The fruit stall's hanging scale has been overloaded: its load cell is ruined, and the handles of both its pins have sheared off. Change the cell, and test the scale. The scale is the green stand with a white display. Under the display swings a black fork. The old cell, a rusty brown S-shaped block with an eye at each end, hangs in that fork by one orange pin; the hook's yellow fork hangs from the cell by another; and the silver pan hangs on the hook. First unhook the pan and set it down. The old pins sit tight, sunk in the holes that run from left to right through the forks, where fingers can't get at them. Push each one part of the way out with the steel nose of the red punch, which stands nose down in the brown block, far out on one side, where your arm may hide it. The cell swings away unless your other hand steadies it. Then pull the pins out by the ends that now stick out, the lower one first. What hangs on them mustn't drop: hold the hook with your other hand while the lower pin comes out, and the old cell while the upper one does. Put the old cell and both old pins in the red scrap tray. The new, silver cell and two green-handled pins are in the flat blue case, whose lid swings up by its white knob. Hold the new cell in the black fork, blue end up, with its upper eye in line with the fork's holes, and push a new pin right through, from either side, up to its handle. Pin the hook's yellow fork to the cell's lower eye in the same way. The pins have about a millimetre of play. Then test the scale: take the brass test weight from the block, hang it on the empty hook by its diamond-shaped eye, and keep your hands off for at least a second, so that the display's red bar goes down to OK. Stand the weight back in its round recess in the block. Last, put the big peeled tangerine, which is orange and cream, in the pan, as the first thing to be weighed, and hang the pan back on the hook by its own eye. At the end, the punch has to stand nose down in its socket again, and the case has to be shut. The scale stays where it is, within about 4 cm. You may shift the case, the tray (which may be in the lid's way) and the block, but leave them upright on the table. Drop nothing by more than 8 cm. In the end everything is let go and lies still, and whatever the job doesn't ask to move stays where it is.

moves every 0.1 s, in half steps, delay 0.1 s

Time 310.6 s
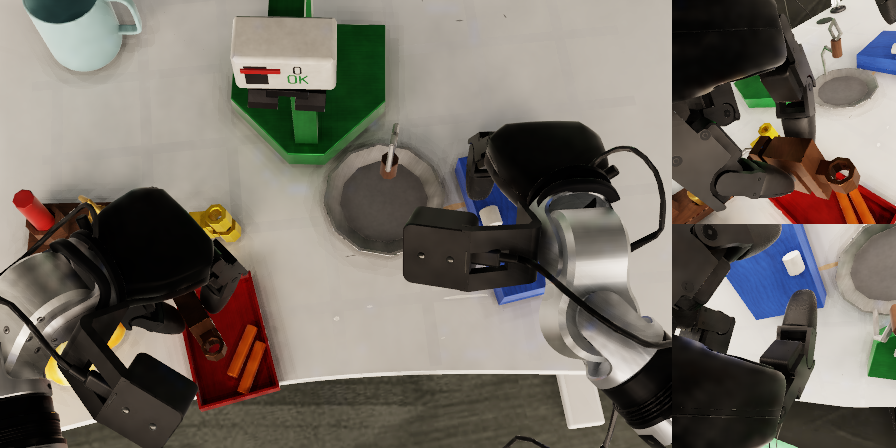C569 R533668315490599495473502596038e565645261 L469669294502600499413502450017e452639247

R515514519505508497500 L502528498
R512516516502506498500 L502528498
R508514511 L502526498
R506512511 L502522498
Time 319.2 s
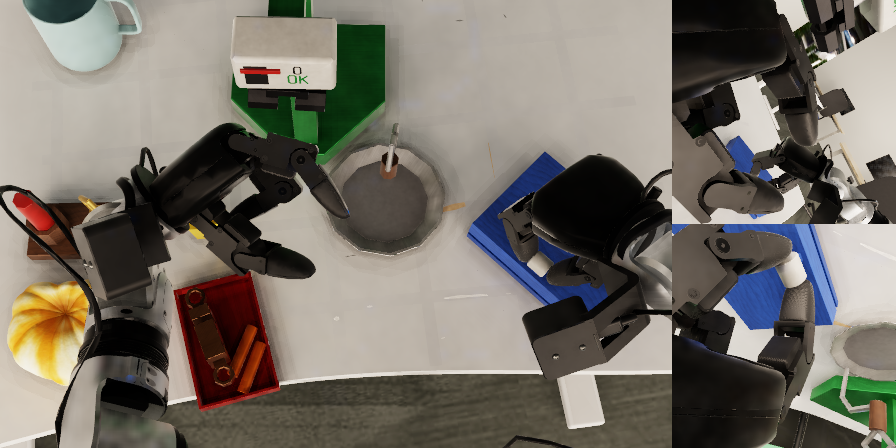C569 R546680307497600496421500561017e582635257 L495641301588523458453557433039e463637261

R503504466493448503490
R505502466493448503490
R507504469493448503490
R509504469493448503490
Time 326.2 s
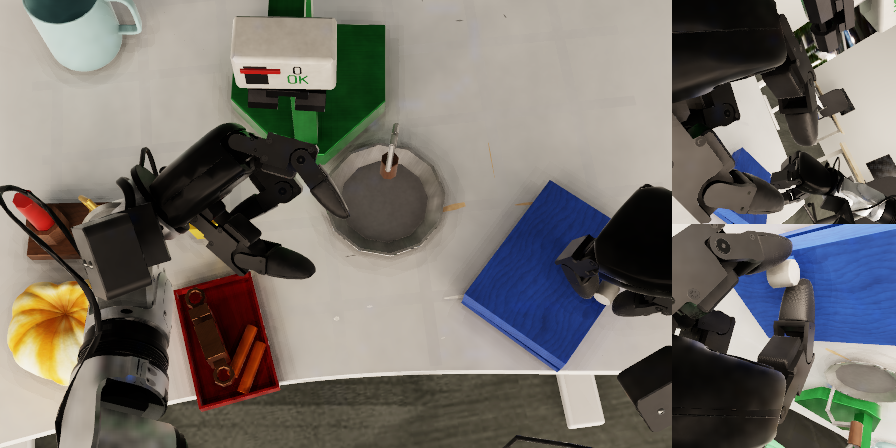C569 R559681301500600501410500543016e589620260 L495641301588523458453557433039e463637261

R508506501493454503490
R510506502494454501490
R510506502494456501490
R512506502494456499490
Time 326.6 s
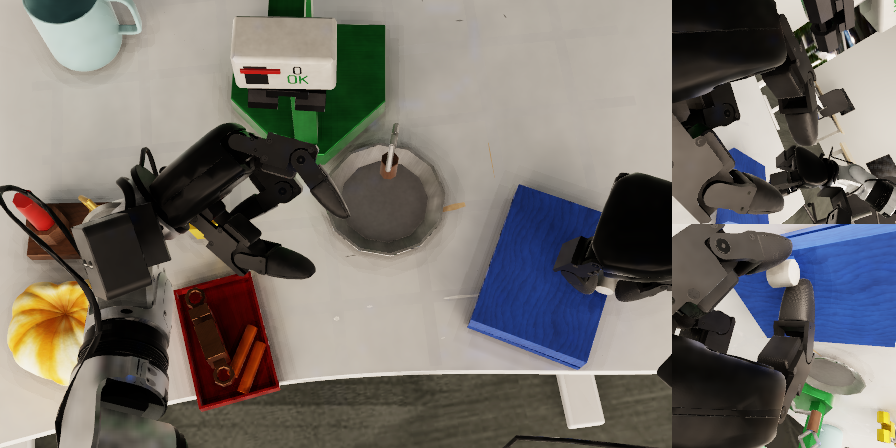C569 R559681304499600501401499515016e584621268 L495641301588523458453557433039e463637261

R512506504492456499490
R514506504492458497490
R514506502492462497490
R516504502494464497490
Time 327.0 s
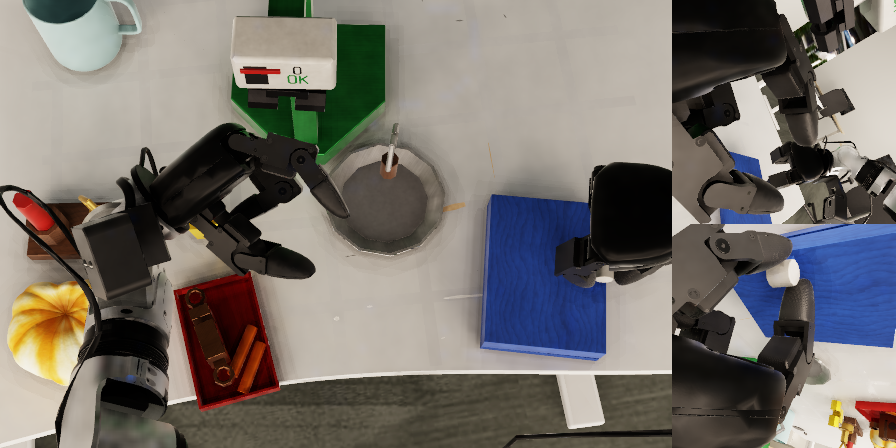C569 R559681307498600501401498487016e576622277 L495641301588523458453557433039e463637261

R514504500494478497490
R514502498497492495490
R512500498499502496531
R510498500499502496531
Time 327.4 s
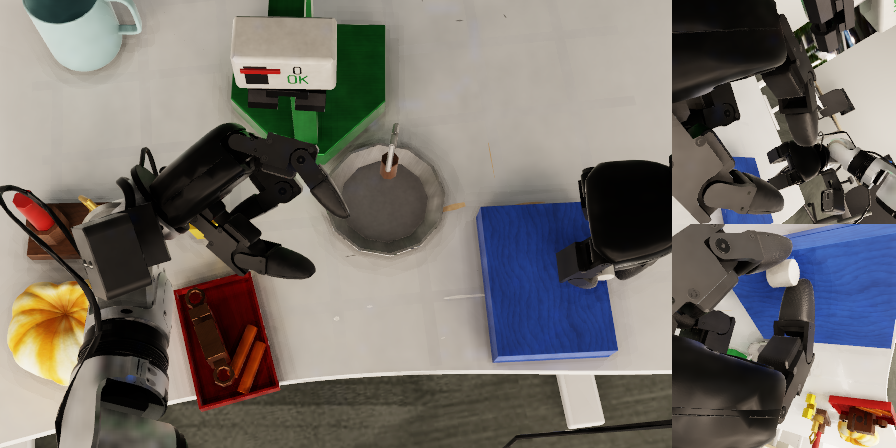C569 R560682307499600499403498476017e571622281 L495641301588523458453557433039e463637261

R508498501498504498524
R506496503500504500516
R502486502500510502511
R499476504499516504509
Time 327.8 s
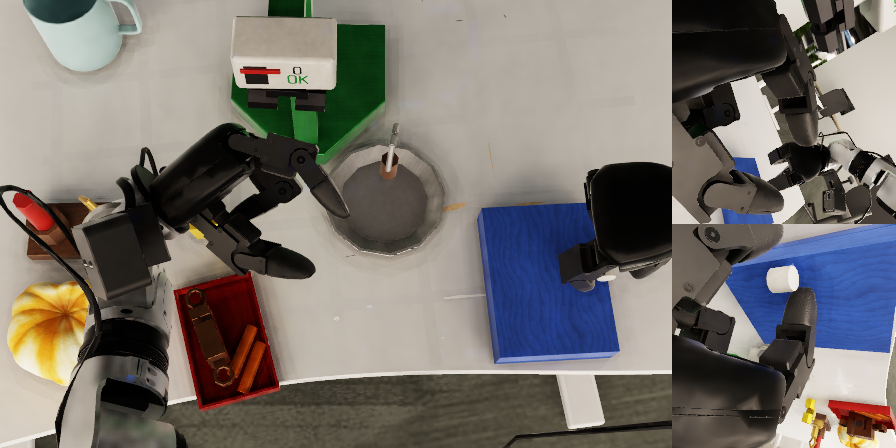C569 R562682306501600498402501478035e573622280 L495641301588523458453557433039e463637261

R495464505498526510507
R491460505498528510506
R489460506498528512505
R485460508500524514505
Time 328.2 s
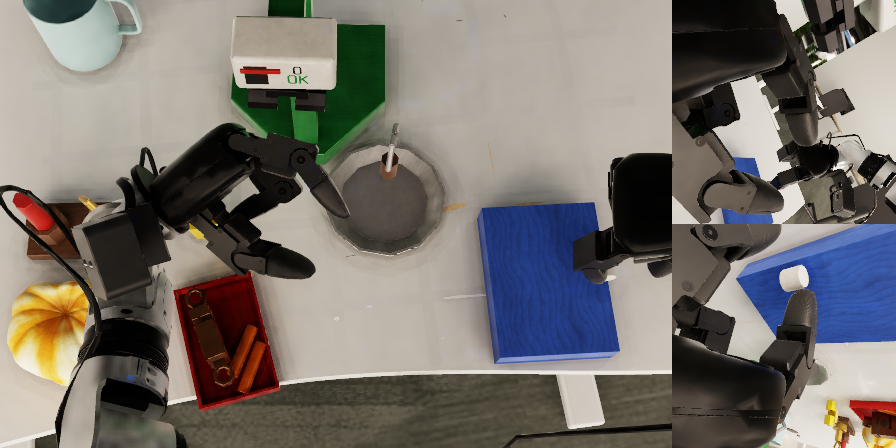C569 R563676306500600496400499493037e579619276 L495641301588523458453557433039e463637261

R485472508500550510505
R489482506501576508505
R479478517503602509505
R473470532507614509500e546472426
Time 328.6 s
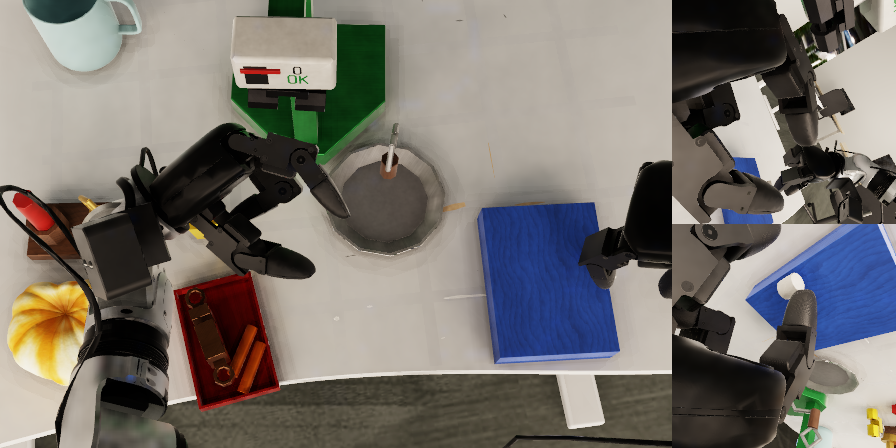C569 R564677302499600493405501530038e587618266 L495641301588523458453557433039e463637261

R477470533507622507500e531472442
R485478522501624506500
R490488511497616504500
R498484516500610502500
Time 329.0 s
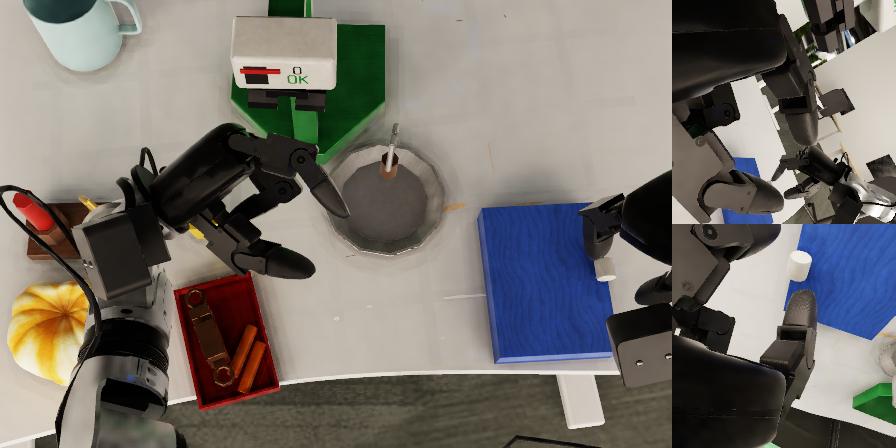C569 R561675305494600496447500585038e591617257 L495641301588523458453557433039e463637261

R502488510500590500500
R505492505498576498500
R510492503499546496500
R508492503500522498500
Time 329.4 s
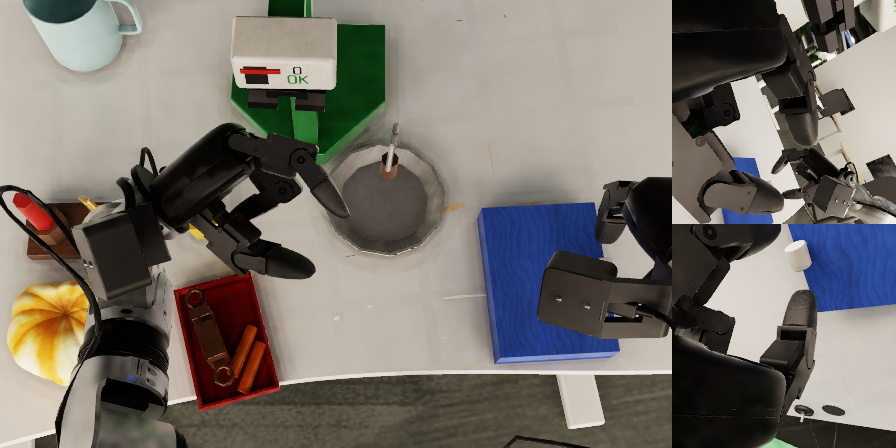C569 R560674305492600497490503599038e589623257 L495641301588523458453557433039e463637261

R508492503502506498500
R501492504
R499492504
R499492504
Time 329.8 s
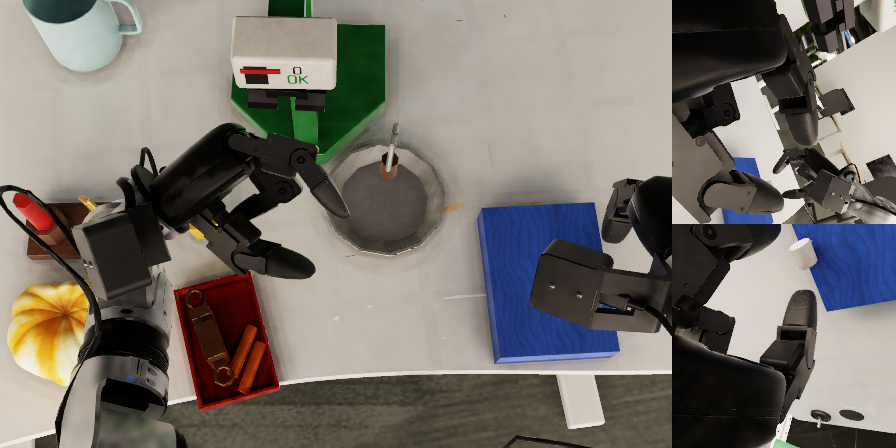C569 R561674305493600497492503600038e589624257 L495641301588523458453557433039e463637261

R502494502
R500496502
hold
hold
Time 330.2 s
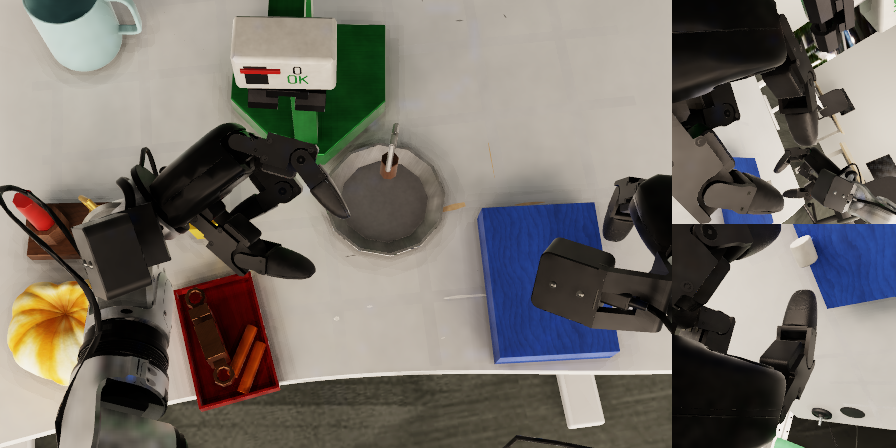C569 R561673305493600497493502600038e589624257 L495641301588523458453557433039e463637261

hold
R498516502502502500500
R496532501502506502500
R496546501500508502500
R496550497498508500500
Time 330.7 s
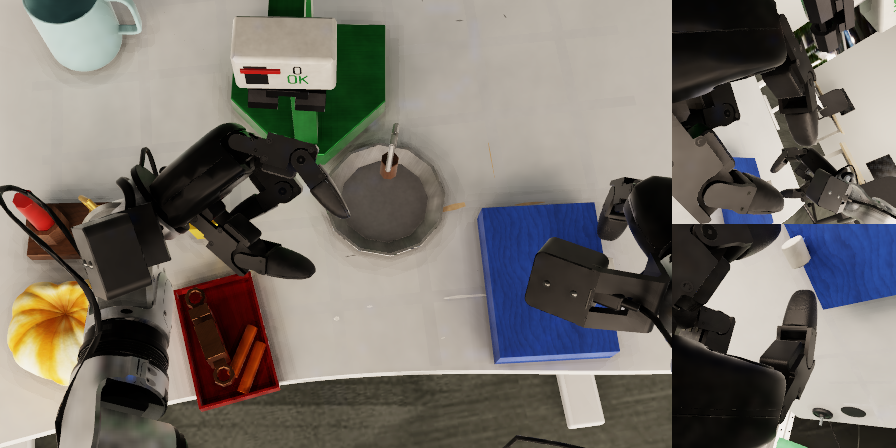C569 R560677306491600499496501600038e587627257 L495641301588523458453557433039e463637261

R501534496498504498460
R502516498500500498460
R502506498500498498472
R500504498500498500487
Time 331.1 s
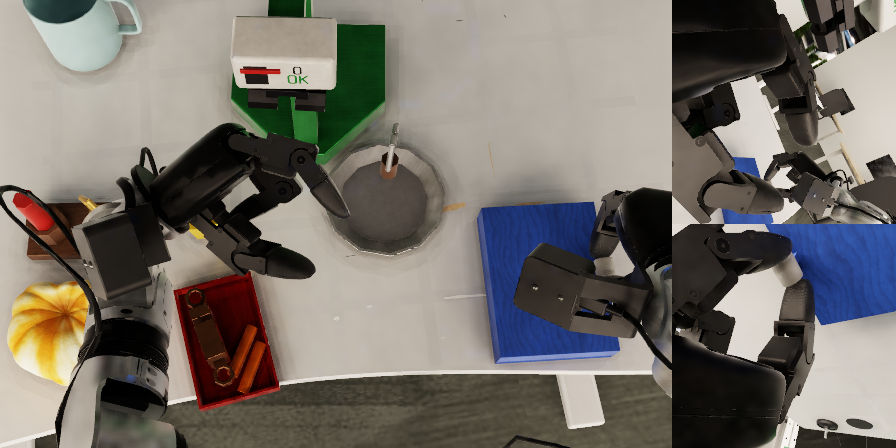C569 R560681306492600499498501600017e586630257 L495641301588523458453557433039e463637261

R500504498500500500487
R500504498500500500487
R514504504500494500490
R527504508498488500490
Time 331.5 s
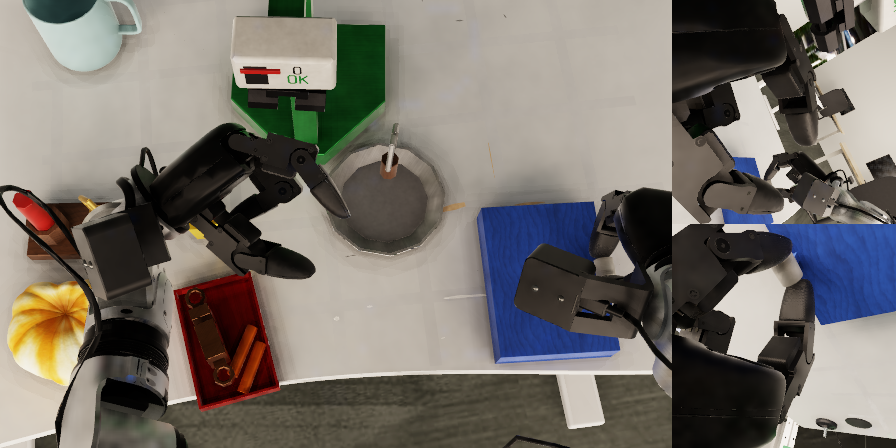C569 R560681306491600499497500600017e586629257 L495641301588523458453557433039e463637261

R539504512498484500490
R547504513498486500490
R521480507498494498490
R496456499
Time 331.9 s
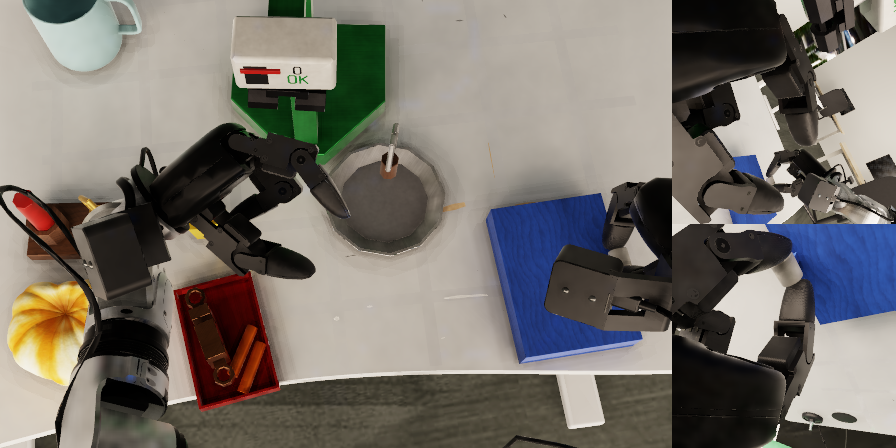C569 R565680309491600499486500599017e588625257 L495641301588523458453557433039e463637261

R467440493
R453436493
R441444489498502498490
R435452486
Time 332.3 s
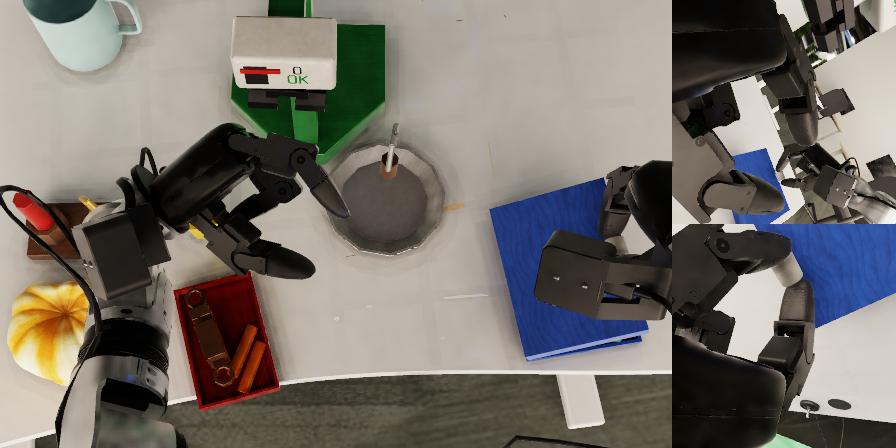C569 R557669308492600498487501599017e587624260 L495641301588523458453557433039e463637261

R432468484501502494490
R426478481
R452492485
R452504483
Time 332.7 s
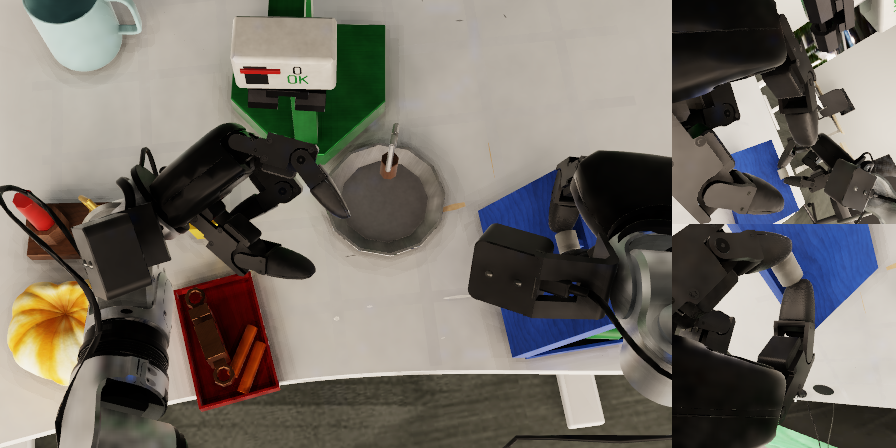C569 R544664306493600500487500599017e581627268 L495641301588523458453557433039e463637261

R444510483
R452510485
R460518486499502492490e447562488
R458524485502502490490
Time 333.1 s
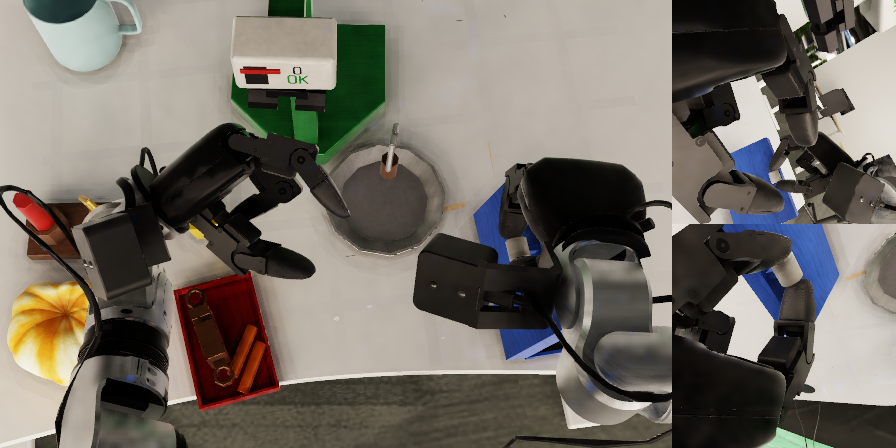C569 R535664305492600500486499599017e573634271 L495641301588523458453557433039e463637261

R451530487501502492490
R458534485499500492490
R477526488497502493490
R495518491497500493490
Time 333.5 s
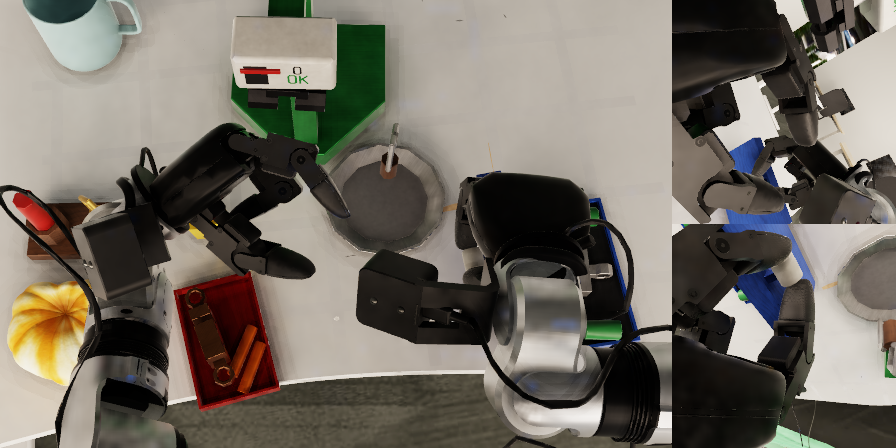C569 R526667304494600502487498599017e565640270 L495641301588523458453557433039e463637261

R505512493497500495531
R505512493495500495531
R505512493495500495524
R499506494496498497516e498510486
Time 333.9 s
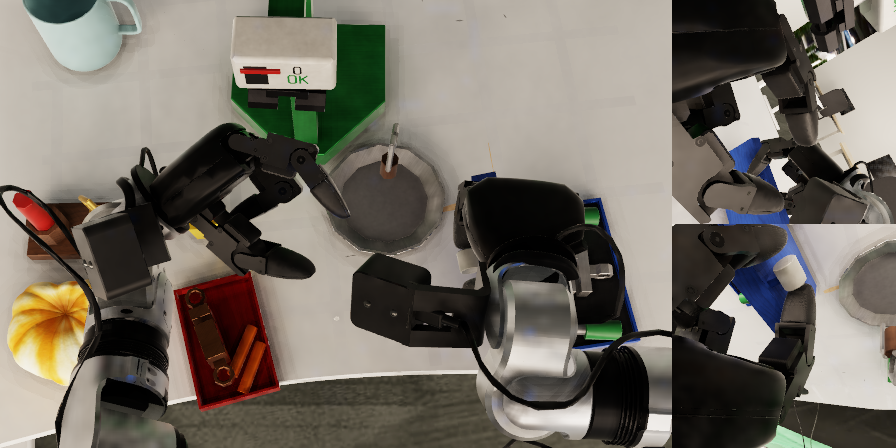C569 R528668303496600500488500599031e564641269 L495641301588523458453557433039e463637261

R493490495500494500511e498508490
R490472500502490500508
R487460504504488501507
R486460500502488500506
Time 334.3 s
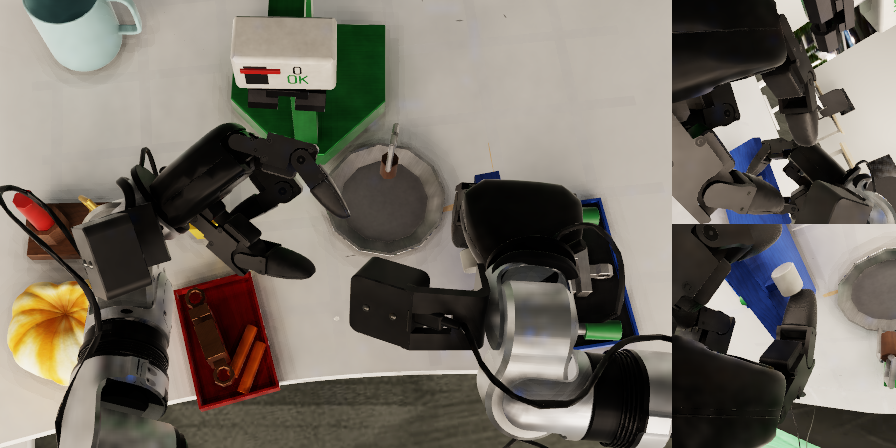C569 R527665303496600499484500599037e564641269 L495641301588523458453557433039e463637261

R492452497500480500506e510496500
R500442498500472500505e523490497
R531444507501482508509
R555456508496492514508
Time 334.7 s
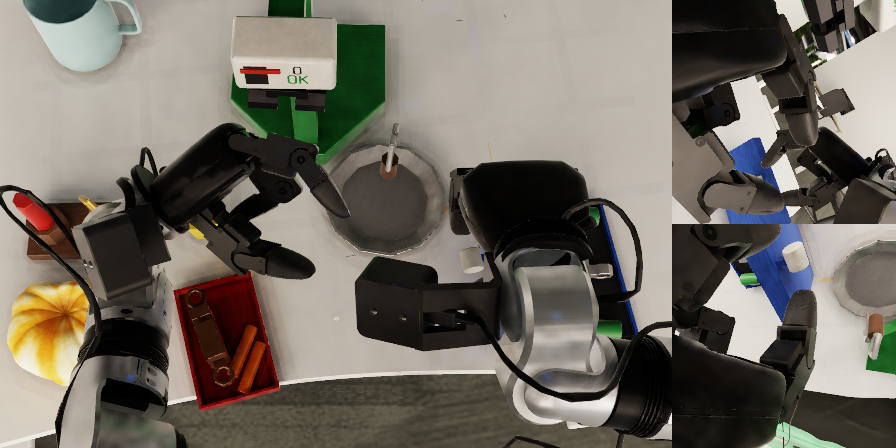C569 R528657303497600500473499596038e568639269 L495641301588523458453557433039e463637261

R554472506495500517508
R554480506495506519511
R561486509497512522511
R571490513497514522509
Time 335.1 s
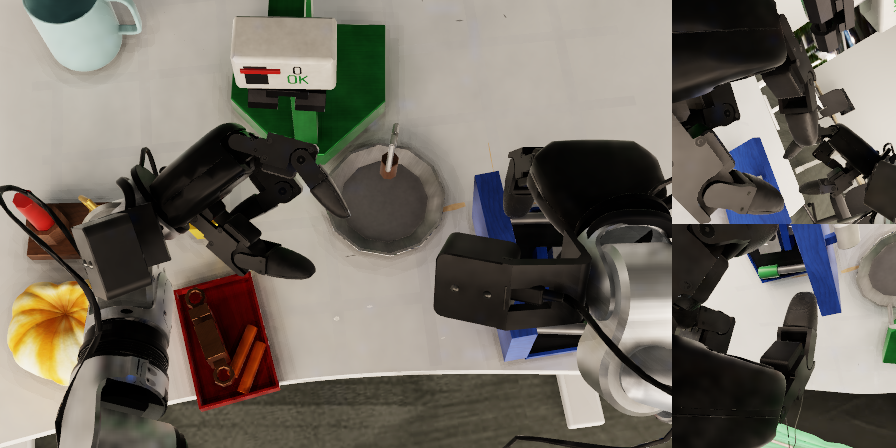C569 R540655304488599496478501598044e578635262 L495641301588523458453557433039e463637261

R568500516499514522510
R568510520499512522509
R556512519499510518508
R540528514502506514507
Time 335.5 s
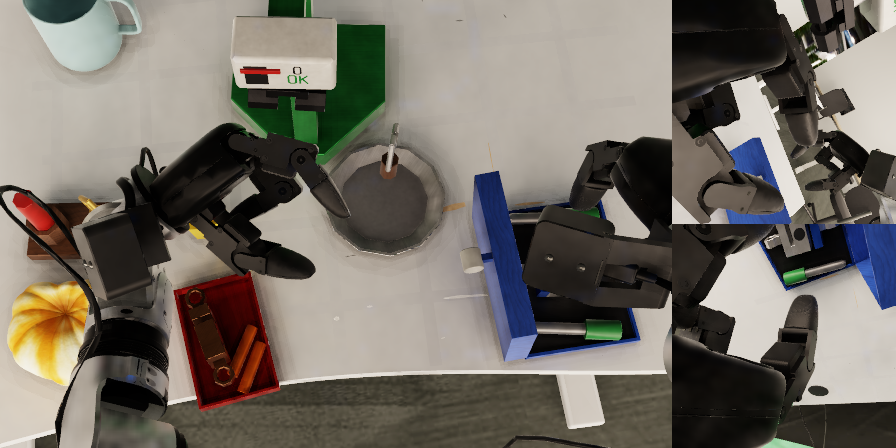C569 R552658306477597495487502599048e583635252 L495641301588523458453557433039e463637261

R529548510502502512506
R519542507501500508506
R515540506501498506505
R514540504501498506505
